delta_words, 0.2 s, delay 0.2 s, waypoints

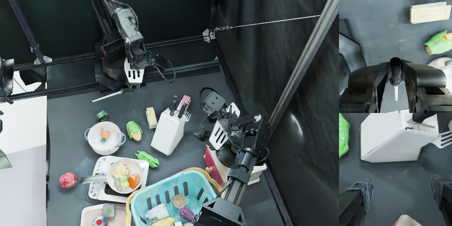R 95 850 492, -63 68 37, 53 3 84, 47. L -139 923 703, -10 99 -13, 12 -12 -99, 11. Camera 1034, 0 84 54, 100 0 0

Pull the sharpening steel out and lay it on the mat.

R right 6 up 17 near 1 tipaway 2 cw 1 close 1 L left 16 down 67 away 4 tipaway 4 cw 1 tipleft 12 close 11
